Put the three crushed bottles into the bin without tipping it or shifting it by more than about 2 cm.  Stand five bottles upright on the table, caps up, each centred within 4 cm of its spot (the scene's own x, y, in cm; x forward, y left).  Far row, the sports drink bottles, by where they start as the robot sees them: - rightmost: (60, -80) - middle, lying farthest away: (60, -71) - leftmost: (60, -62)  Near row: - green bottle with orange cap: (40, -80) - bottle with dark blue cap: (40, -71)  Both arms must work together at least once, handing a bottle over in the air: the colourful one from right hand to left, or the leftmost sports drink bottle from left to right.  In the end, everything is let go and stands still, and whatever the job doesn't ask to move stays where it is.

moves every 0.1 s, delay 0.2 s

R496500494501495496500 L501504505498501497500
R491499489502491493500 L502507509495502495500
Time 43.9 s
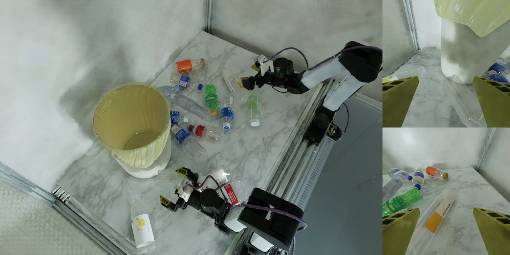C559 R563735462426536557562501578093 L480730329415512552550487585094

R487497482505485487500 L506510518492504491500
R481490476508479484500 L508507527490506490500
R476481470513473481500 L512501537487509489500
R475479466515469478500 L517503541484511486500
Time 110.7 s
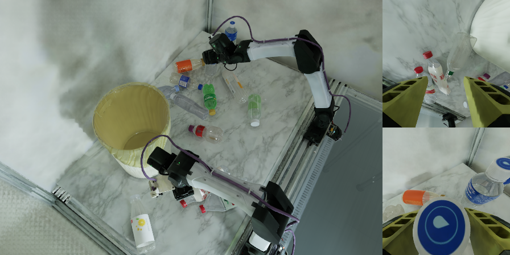C559 R523730488465560572591503541060 L489727325496599516458484589061

R505499511504503499500 L515527481493491482500
R505498511504503498500 L520537487494494485500
R504498511504503498500 L523535490495496488500
R504499510503503499500 L521532491496497489500
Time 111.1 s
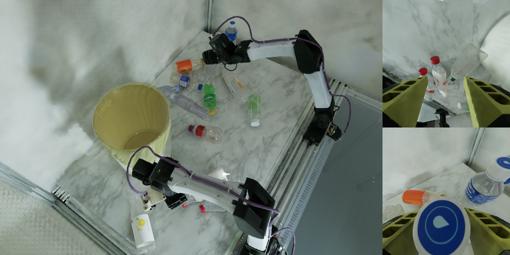C559 R523730489466559573591503541060 L486732321505599512449492585061

R503499508503502499500 L516520493497497491500
R502499508503502499500 L514514494497497492500
R502499507503502499500 L516511493497498491500
R503499507503502499500 L518511492496498490500
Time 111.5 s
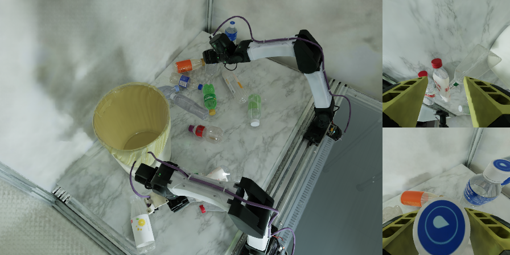C559 R524730489466559573591502540060 L487738321506599512448492585061

R503499507502502499500 L519511491496498490500
R503500507502502499500 L520511491496498489500
R503500507502502499500 L520511491496498489500
R503500507502502499500 L520511490496498489500
R503500507502502499500 L520511490496498489500
R502500507502502499500 L520511490496498489500
R502500506502502499500 L520511490495497489500
R501499504 L520511490495497489500
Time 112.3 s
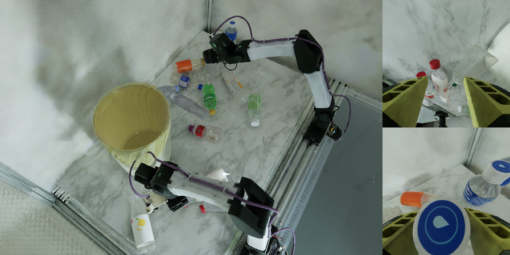C559 R524730490467559574592502540060 L487738321505599513448491585061

R500497503 L518509491496498490500
R499496503 L517507491496498491500
R499497502 L517506491496498491500
R499497502 L517506491496498491500
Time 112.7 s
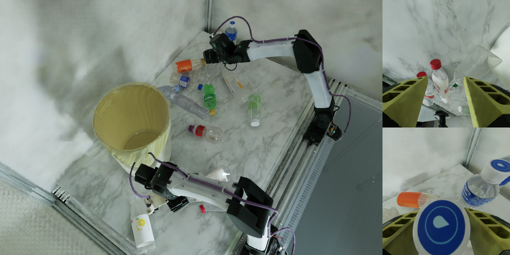C559 R525731491468558575592501539060 L487739321506599512448493585061

R499497502 L517507491496498491500
R499497502 L517507491496498491500
R499497502 L517506491496498491500
R499497502 L517506491496498491500
R499497502 L517506491496498491500
R499497501 L517506491496498491500
R499497501 L517506491496498491500
R499497501 L516506492496498492500
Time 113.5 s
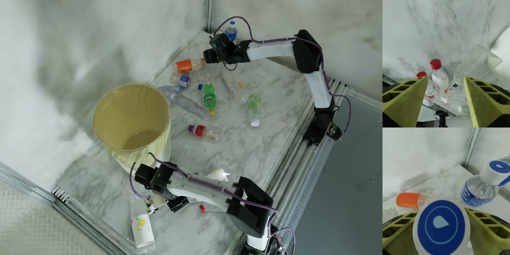C559 R525731491468558575592500539060 L487739321507599512448493585061

R498497501 L513504493497498494500
R498497501 L509501496498499496500
R499497501 L505500497
R499497501 L504499498
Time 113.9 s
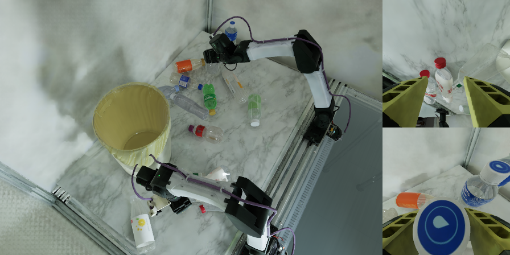C559 R525731491469558575592500539060 L490741319512599510446498584061

R499496501 L504499498
R499496501 L504499498
R499496501 L503499498
R499496501 L503499498
R499496501 L503499498
R499496501 L503499498
R498496500 L503499498
R499497501 L503499498
R499496501 L502499499
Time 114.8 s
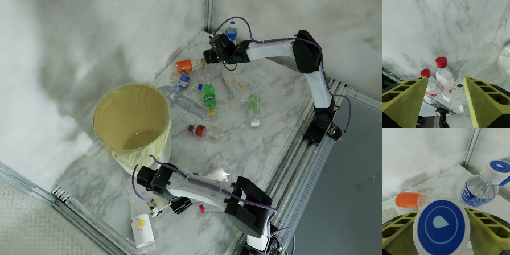C559 R525731491469558575592500539060 L491741319513599509446499584061

R499496501
R499496501
R498496500
R497499501
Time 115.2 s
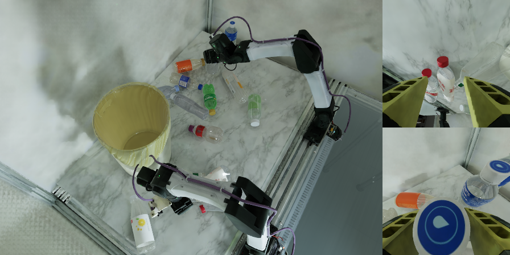C559 R525731491469558575592500538060 L491741319514599509446500584061

R495502501501500502500
R496507501
R497511500500500500500
R499510500
R501509499
